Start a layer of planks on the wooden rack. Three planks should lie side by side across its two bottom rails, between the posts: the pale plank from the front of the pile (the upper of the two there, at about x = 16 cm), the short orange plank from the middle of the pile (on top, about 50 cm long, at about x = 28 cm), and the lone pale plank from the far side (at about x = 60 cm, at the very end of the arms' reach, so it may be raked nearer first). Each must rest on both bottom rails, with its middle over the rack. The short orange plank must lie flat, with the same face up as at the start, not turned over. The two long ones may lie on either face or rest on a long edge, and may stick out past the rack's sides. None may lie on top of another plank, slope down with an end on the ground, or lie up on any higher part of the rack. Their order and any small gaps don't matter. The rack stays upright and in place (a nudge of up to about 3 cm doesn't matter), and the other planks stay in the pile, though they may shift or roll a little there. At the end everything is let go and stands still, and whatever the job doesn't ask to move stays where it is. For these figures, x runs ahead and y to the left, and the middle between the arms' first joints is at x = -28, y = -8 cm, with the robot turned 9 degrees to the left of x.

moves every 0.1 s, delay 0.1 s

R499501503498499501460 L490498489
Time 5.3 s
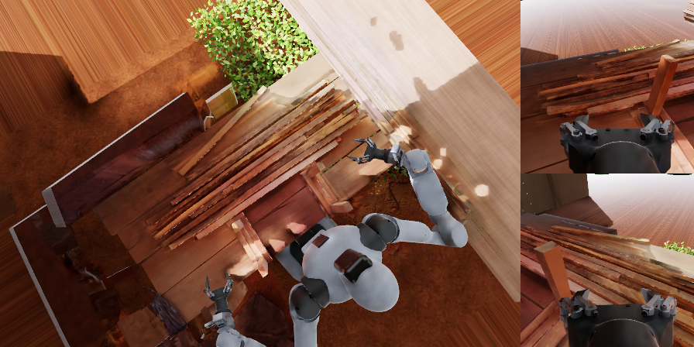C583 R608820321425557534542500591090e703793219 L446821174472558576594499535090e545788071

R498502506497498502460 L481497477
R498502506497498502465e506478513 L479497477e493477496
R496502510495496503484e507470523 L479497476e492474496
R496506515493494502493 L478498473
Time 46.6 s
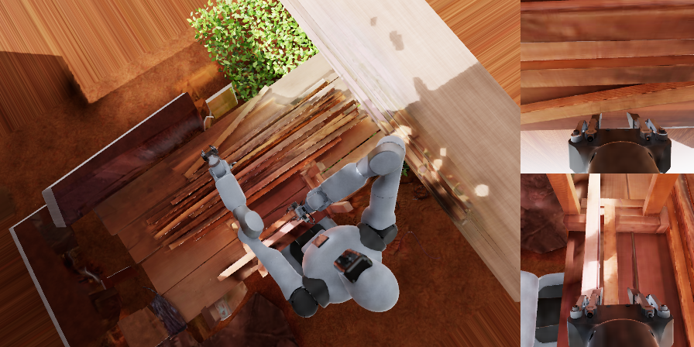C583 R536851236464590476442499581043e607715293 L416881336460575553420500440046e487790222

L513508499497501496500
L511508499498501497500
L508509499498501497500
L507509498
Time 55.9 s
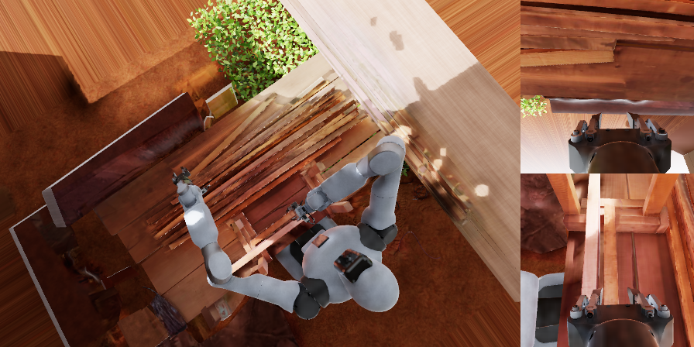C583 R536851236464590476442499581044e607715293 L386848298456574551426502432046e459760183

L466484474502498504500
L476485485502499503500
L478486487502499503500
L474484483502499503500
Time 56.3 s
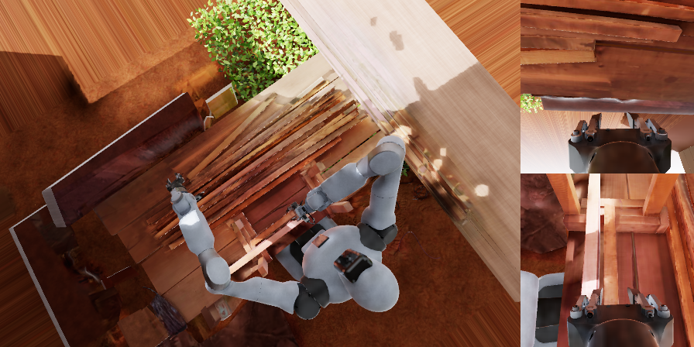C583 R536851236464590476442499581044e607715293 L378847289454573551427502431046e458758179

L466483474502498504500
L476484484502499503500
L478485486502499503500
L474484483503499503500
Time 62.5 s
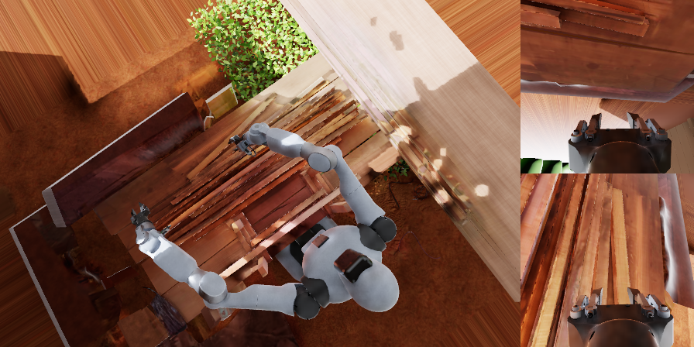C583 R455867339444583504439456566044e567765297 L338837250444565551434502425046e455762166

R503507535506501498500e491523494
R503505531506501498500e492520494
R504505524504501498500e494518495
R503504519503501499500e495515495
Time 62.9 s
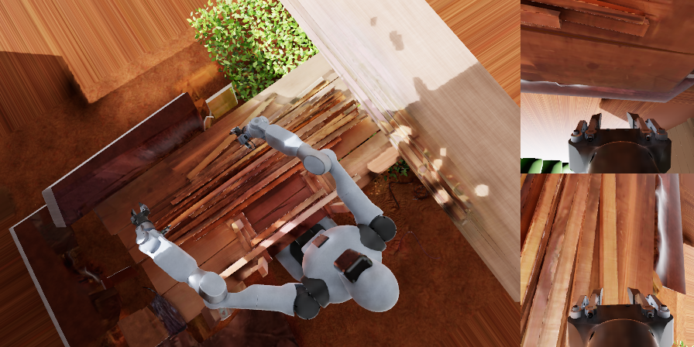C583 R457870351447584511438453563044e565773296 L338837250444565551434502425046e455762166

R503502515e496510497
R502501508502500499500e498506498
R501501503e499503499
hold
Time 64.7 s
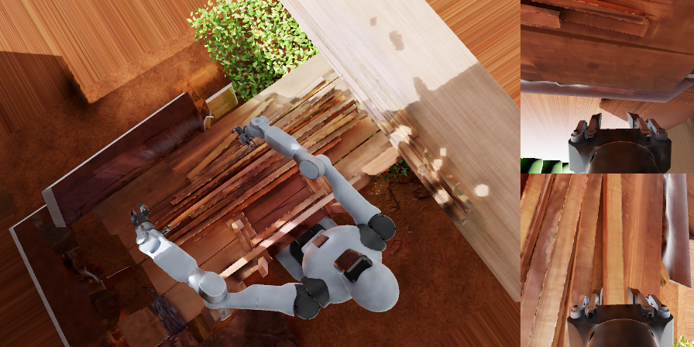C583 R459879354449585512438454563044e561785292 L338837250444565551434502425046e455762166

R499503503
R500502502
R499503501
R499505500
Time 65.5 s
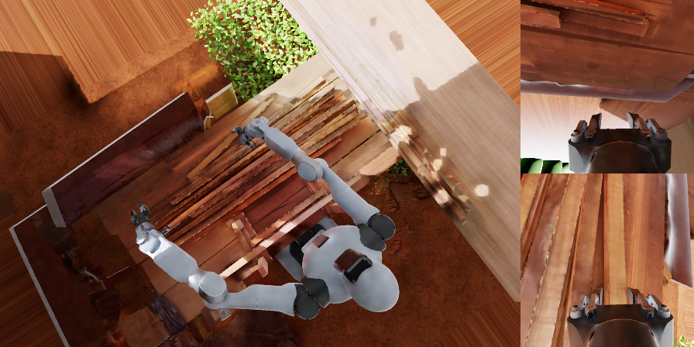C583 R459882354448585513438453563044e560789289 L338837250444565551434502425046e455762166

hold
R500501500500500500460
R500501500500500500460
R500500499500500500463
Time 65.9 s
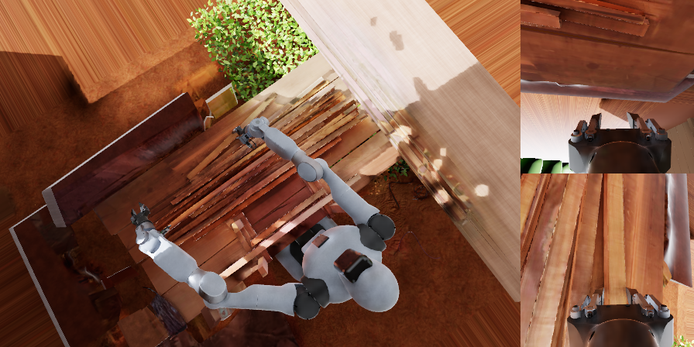C583 R459882355448585513438453563038e560789290 L338837250444565551434502425046e455762166

R500500499500500500463
R500500499500500500463
R500492500
R500484499e506480510
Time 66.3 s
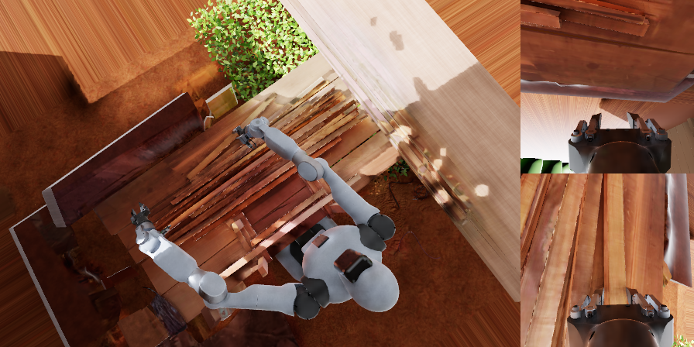C583 R459882354449585513438453563038e561787291 L338837250444565551434502425046e455762166

R499476500
R497470502
R501463500501500501472
R506458494500500500491
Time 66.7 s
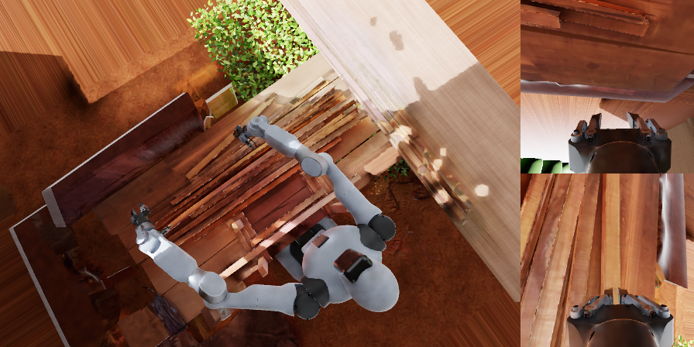C583 R459872354448585513438453563000e564778295 L338837250444565551434502425046e455762166

R504471494
R500500500
R500500500
R501495500
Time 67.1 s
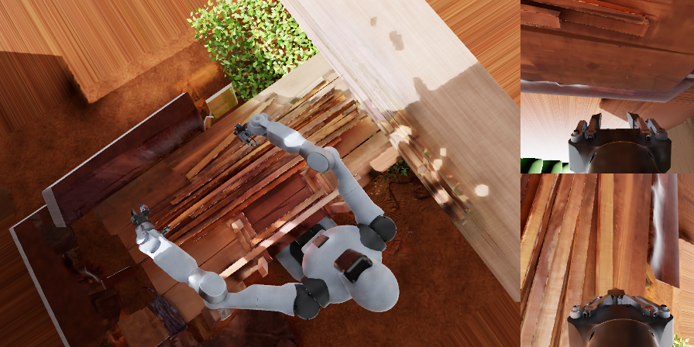C583 R460867352449585512437454563000e568770298 L338837250444565551434502425046e455762166

R498488503
R501496503
R501499502
R501499502
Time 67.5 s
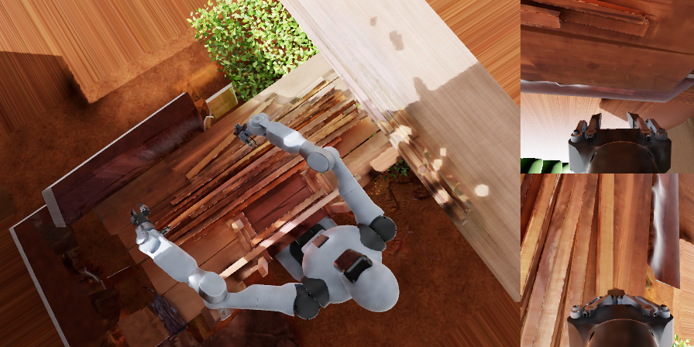C583 R460864352449585512438453563000e568769298 L338837250444565551434502425046e455762166

R501499502
hold
R500498501
R500498501
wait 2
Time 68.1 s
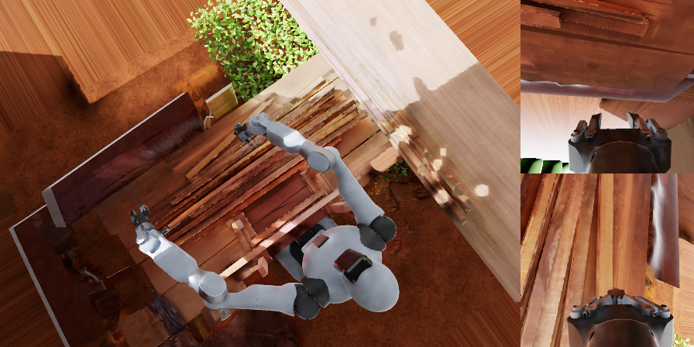C583 R460864353449585512438453563000e568769298 L338837250444565551434502425046e455762166

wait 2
R500500502502499500500e500499500
R500499506505497500500e500499500
R500499511508494499500e500500500
R500498516512490499500e499502499
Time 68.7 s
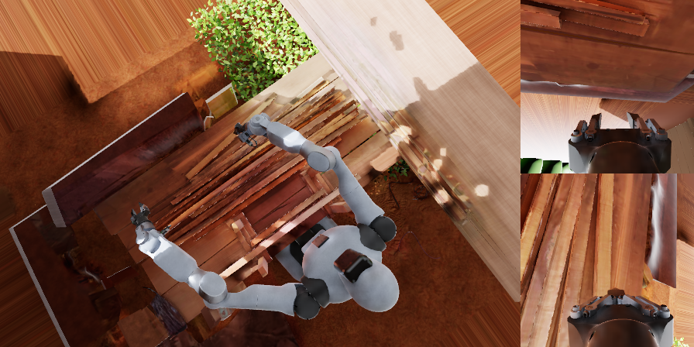C583 R460863355448584515435450557000e568768298 L338837250444565551434502425046e455762166

R499497520515487498500e499501499
R500497519517485497500e498501499
R499496519518482497500e498501499
R500497515518479495500e498501499
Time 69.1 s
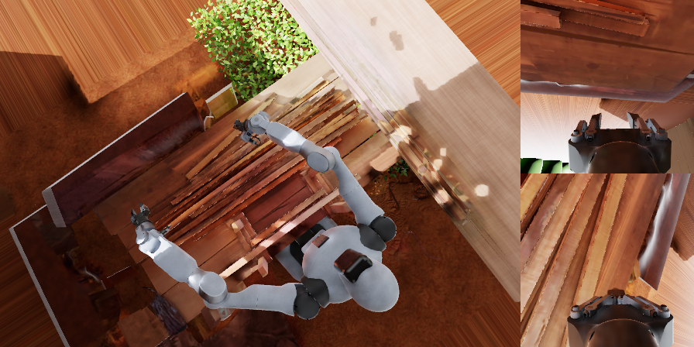C583 R459862363446581523424441528000e568769298 L338837250444565551434502425046e455762166

R502498514518478493500e498502498
R502501509518477492500e497502498
R505505505516476490500e498501498
R510508502514475488500e498502498
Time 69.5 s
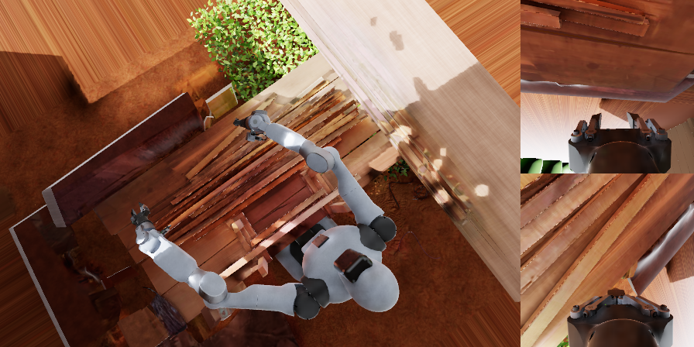C583 R460861367447581526415449486000e567769297 L338837250444565551434502425046e455762166

R514509501513476487500e498501499
R520512501511478486500e499500499
R523513499509479485500e499500499
R526512501508481484500e498501499
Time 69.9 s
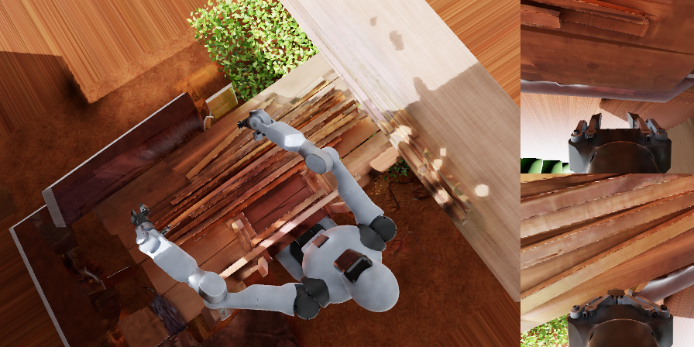C583 R467865368455586523418471450000e566769297 L338837250444565551434502425046e455762166

R528511501506484484500e498501498
R528510502505487485500e498501498
R527510503504489487500e498501499
R523507502503492489500e498501499
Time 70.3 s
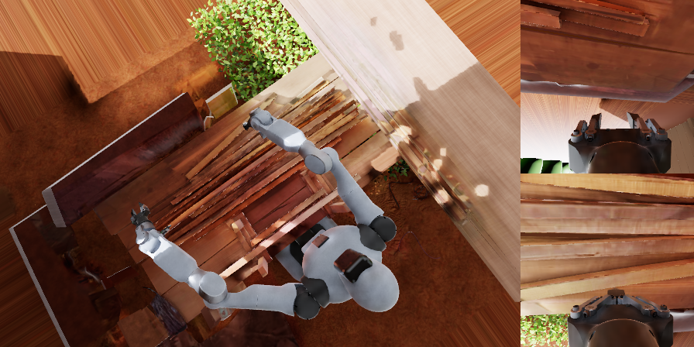C583 R478869368468592522426490433000e566768296 L338837250444565551434502425046e455762166

R519505502502494490500e498504499
R511502501501496493500e499509499
R505502501499498495500e501514501
R502501500499499497500e502516502
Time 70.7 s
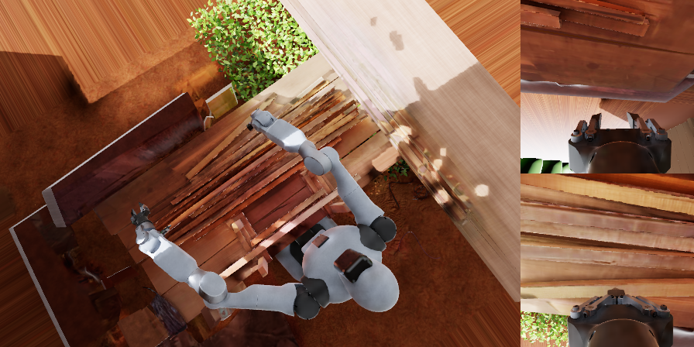C583 R483870369474594523429498429000e565766296 L338837250444565551434502425046e455762166

Re502517502
Re502517502
Re502517502
Re502517502
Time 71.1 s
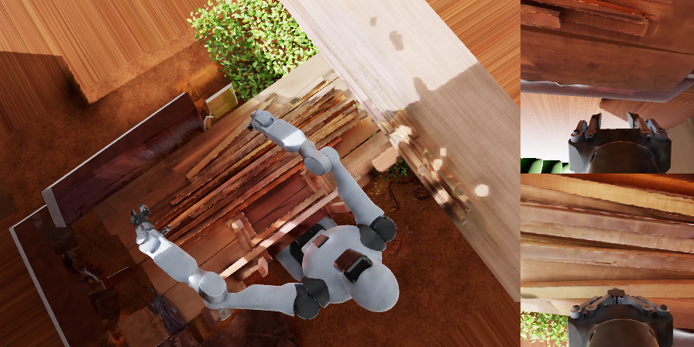C583 R483870369475594524430499429000e565766296 L338837250444565551434502425046e455762166

Re502517502
R500515500502500502540
R500530500505500505540
R505532497503500503539
R507525493500500500520
R503515498500500500508
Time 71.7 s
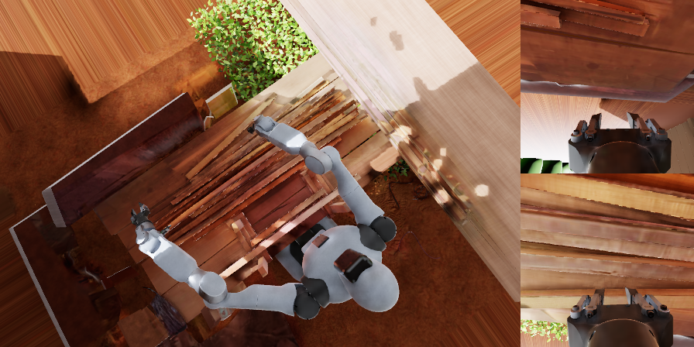C583 R483880368470591528430499429042e567767297 L338837250444565551434502425046e455762166

R505509496e507505505
R507506493499500499500e510500507
R507502487497501499500
R509500486
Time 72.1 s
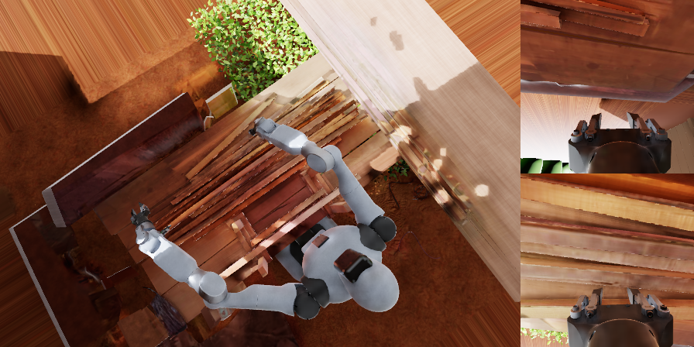C583 R486882366472592528430500429043e569767299 L338837250444565551434502425046e455762166

R502496495
R495493504499500500500
R488482514502500503500
R486473520505500505500
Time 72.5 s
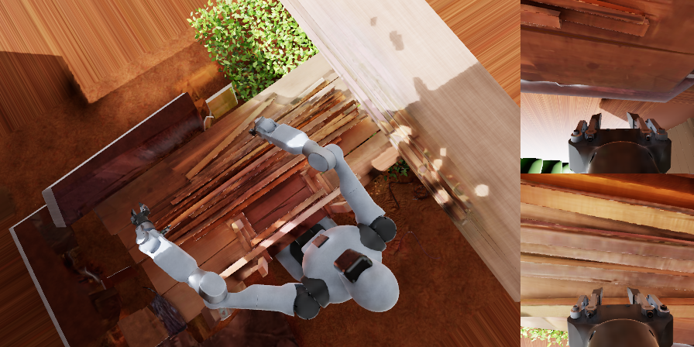C583 R485879367471592528430499429043e570766299 L338837250444565551434502425046e455762166

R485480526506500507500e505504504
R486491528506500507500e503516503
R489502522504501506500
R493502512502501504500
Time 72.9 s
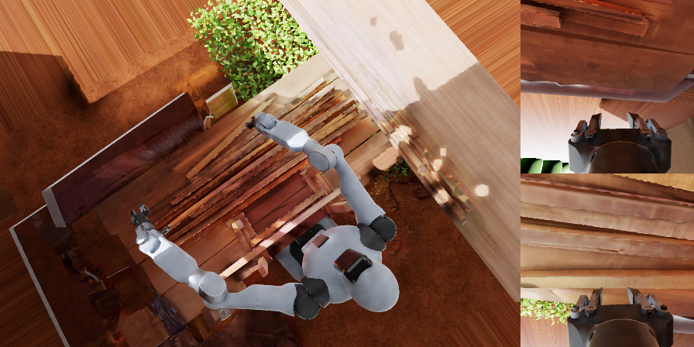C583 R480873377464587535430500428043e570768299 L338837250444565551434502425046e455762166

R492499511502500503500
R492499512503500503500
R494501512503501503500
R496501509502500503500
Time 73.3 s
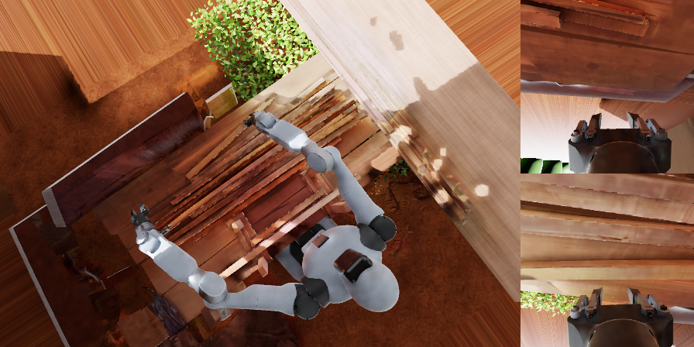C583 R477873381461584538430499429043e568773298 L338837250444565551434502425046e455762166

R496500508
R497500508502500501500
R498501507
R498501505501501502500
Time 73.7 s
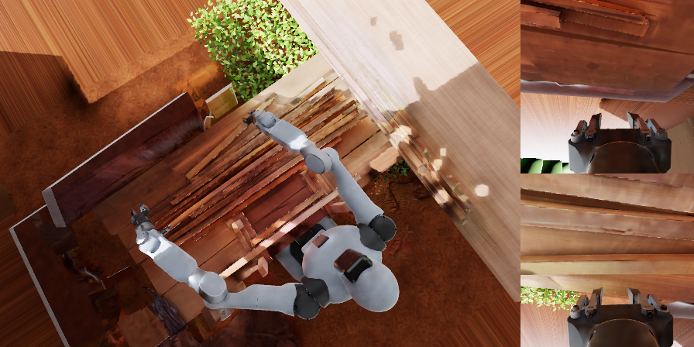C583 R475873384459582539430500428043e568776298 L338837250444565551434502425046e455762166

R498501505e503507501
R498501505501500501500
R499501504
R500500502
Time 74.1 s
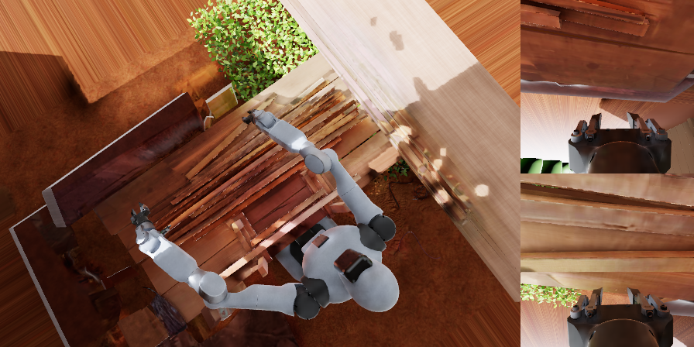C583 R475873386458581541430500428043e568778298 L338837250444565551434502425046e455762166

hold
hold
hold
hold
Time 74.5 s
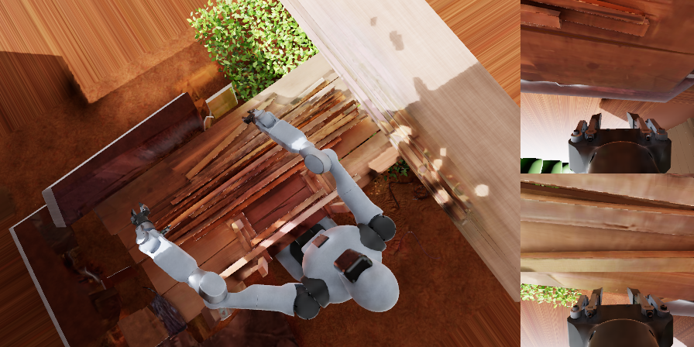C583 R475873385458581540430500428043e567780297 L338837250444565551434502425046e455762166

R499513502500501502500
R499526502
R501528498
R502518497
R504504500500501499500
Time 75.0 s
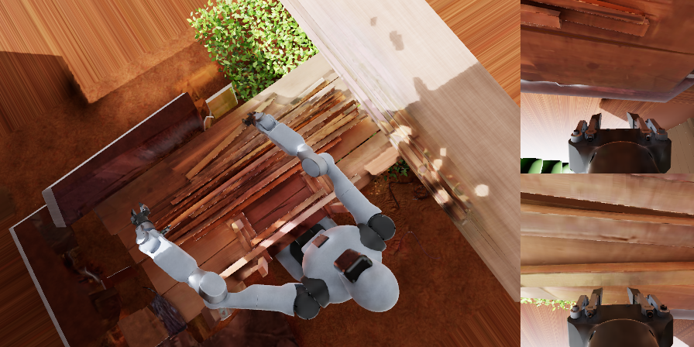C583 R474881385457581540430498429043e566786295 L338837250444565551434502425046e455762166

R506502497498500498500
R511502495497500497500
R517502496496500497500
R515503496497500497500
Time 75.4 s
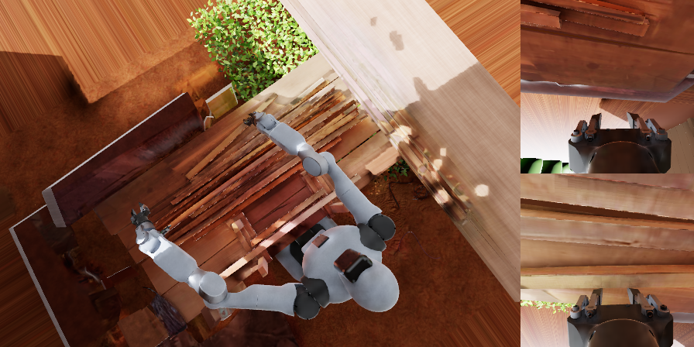C583 R478881384459583539430498429043e567784296 L338837250444565551434502425046e455762166

R510504496
R501500500
R495495505500500501500
R494484504
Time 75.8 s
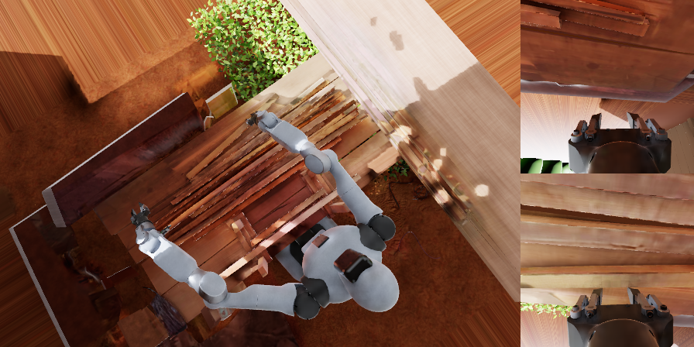C583 R479880384460584537430498429044e569781298 L338837250444565551434502425046e455762166

R497475501500500500500
R497469499
R498469499499500499500
R500484497
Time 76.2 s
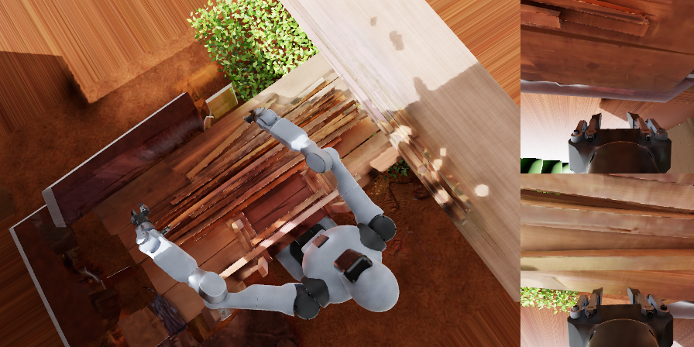C583 R478870385461584537430498429044e569776299 L338837250444565551434502425046e455762166

R499494499
R501502499
R501502499
hold
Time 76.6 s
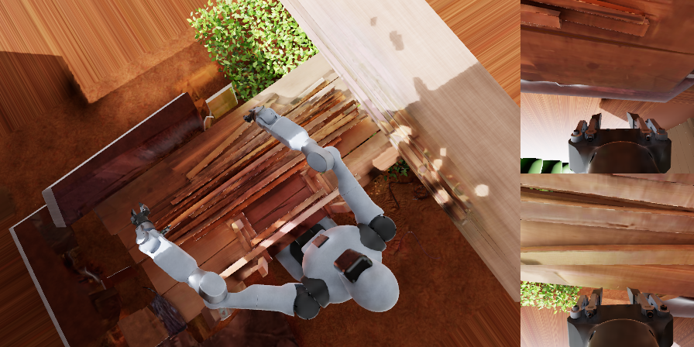C583 R477868384461584537430498429044e569773299 L338837250444565551434502425046e455762166

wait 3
Re500501500
R498500500499502501500e499501500
R496500499498504503500e499501499
R492498498498505505500e498500499
R490497498498506506500e498499499
R490496498497507507500e497499498
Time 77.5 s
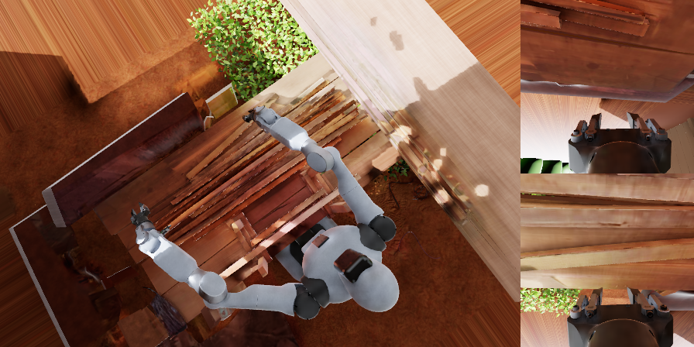C583 R475868384458583537425491435044e569773299 L338837250444565551434502425046e455762166

R489495498496509508500e496499497
R490495499495510508500e496500497
R488495498494511508500e495502496
R489495500494513509500e495502496
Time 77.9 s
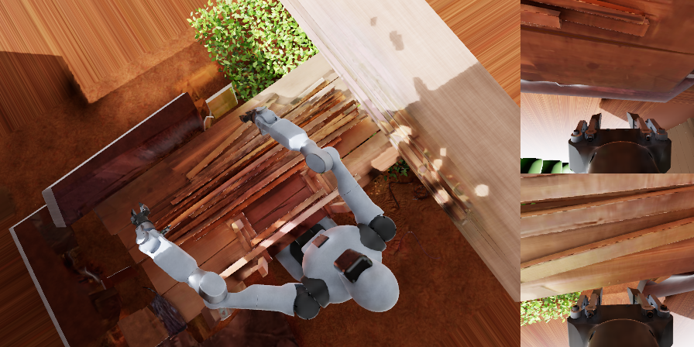C583 R471866383453581536418476448044e568773298 L338837250444565551434502425046e455762166

R490497498493514509500e496500497
R493499496492515508500e496500497
R493499495491516508500e495500497
R494500494490516508500e495500496
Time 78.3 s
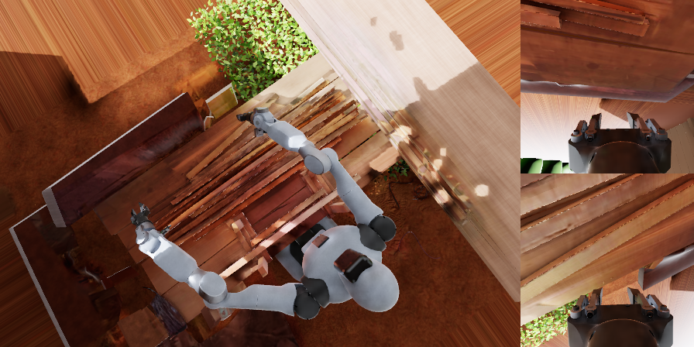C583 R468866381451579537413459472044e566774297 L338837250444565551434502425046e455762166

R494501492489516508500e495500496
R495502492488516507500e495501496
R495502490487516507500e495501496
R495503488487516507500e496500496
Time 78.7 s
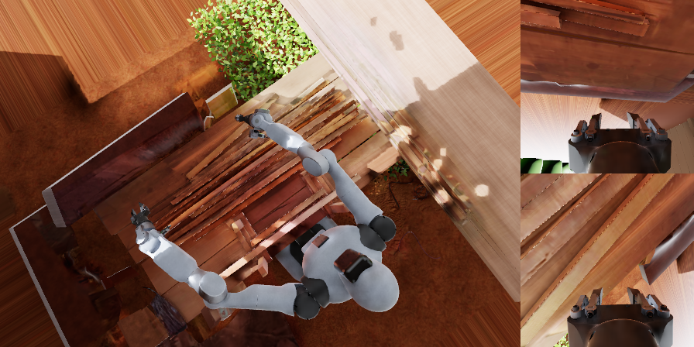C583 R465867377450580534415447502044e564774295 L338837250444565551434502425046e455762166

R497505484486515505500e496499497
R496505481485514505500e495500496
R494503481486514505500e495500496
R495504481486513503500e496500497
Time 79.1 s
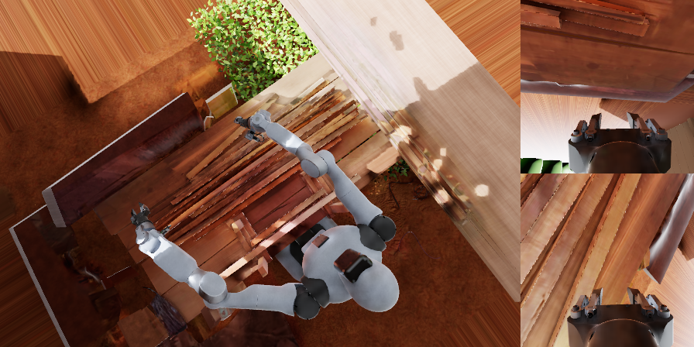C583 R464870369451583527424444533044e563774294 L338837250444565551434502425046e455762166

R493503478486511504500e496501496
R492501479487510504500e497500497
R495502480488508502500e497499497
R493499481489507503500e497500497
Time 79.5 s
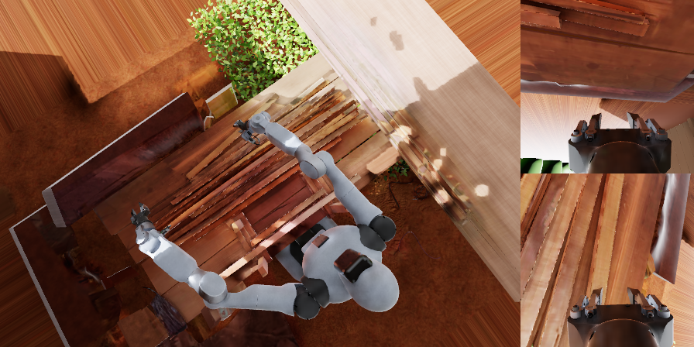C583 R461871359450585516433450555044e562774293 L338837250444565551434502425046e455762166

R494500485491506502500e497500498
R496500487493504501500e498501498
R496499491495503501500e498500498
R498499494497502501500e499500499
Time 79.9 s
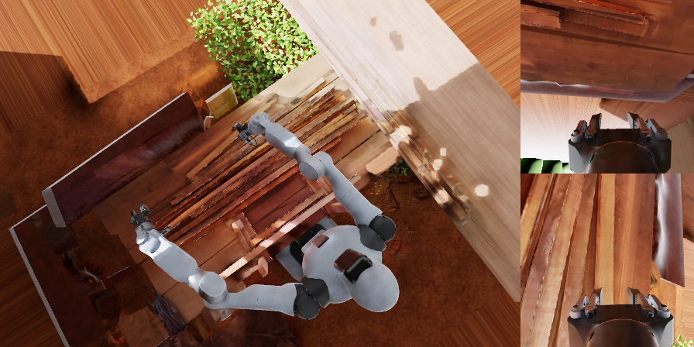C583 R460871354448585510439455565044e561774292 L338837250444565551434502425046e455762166

Re499500499
hold
R500499502
R500499502
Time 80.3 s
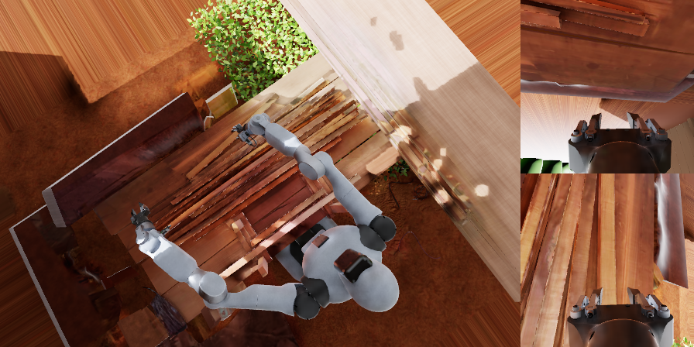C583 R459871353448585510439455565044e560774292 L338837250444565551434502425046e455762166

R500499502
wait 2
R501504500501501498500
R501509500502501496500
R501512497503501496500
R502514497503502496500e497505497
R502513498501501497500
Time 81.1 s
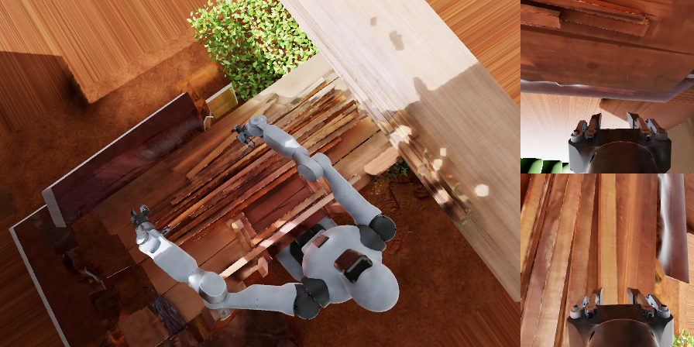C583 R461875354453587515438456565044e559777291 L338837250444565551434502425046e455762166

R496512496
R496513499
R495511500
R495508500
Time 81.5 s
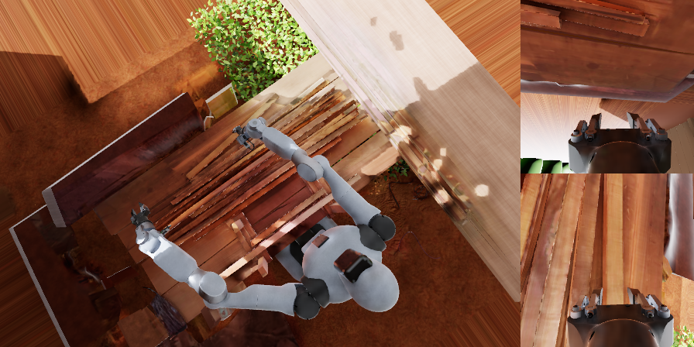C583 R460879354454587516438456564044e560783290 L338837250444565551434502425046e455762166

R496506499
R497506498
R497506498
R498505497
